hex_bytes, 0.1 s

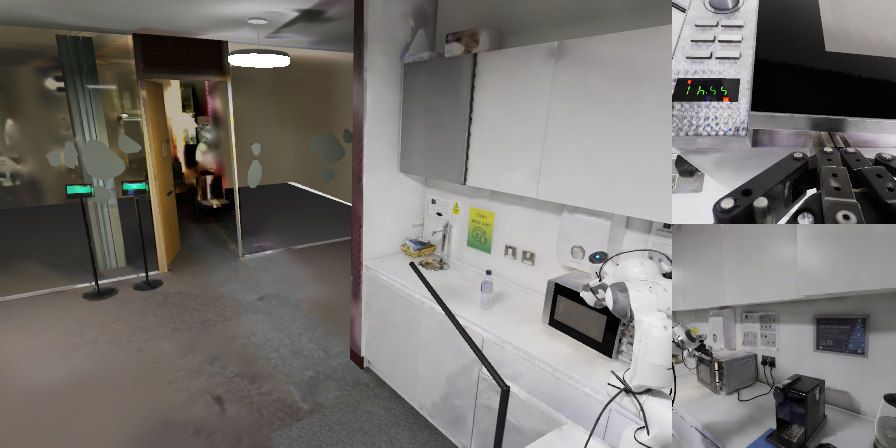R 1206 801 1576, 56 75 36, -52 -1 85, 0. Camera 1060, 0 27 96, 100 0 0

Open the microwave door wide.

88182278B800800800FED
